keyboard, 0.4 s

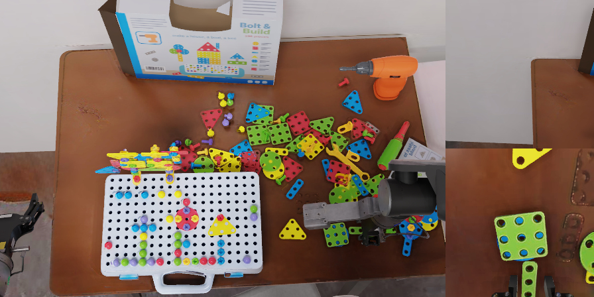R 283 1077 214, 0 100 0, 1 0 100, 27. L -371 921 227, -12 59 80, 99 2 13, 70. Camera 1089, 0 94 34, 100 0 0

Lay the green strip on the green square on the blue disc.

R> a1 f1 x25
